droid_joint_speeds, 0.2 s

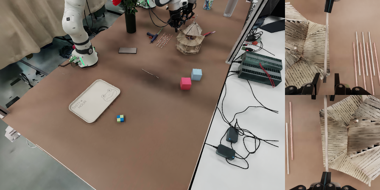R joints 39 26 3 -103 -7 143 -44, 534 -58 178, 21 13 -97, 98 0 21, 3. L joints 27 56 -70 -109 42 142 34, 533 87 169, -1 -48 -88, -100 -1 2, 27. Camera 857 -1141 858, -30 50 -81, 87 49 -2

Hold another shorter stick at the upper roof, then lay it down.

[-0.01, 0.01, 0.01, 0.02, -0.02, -0.02, 0.01, 1.00, 0.00, 0.00, -0.01, 0.00, 0.00, 0.00, 0.00, 0.70]
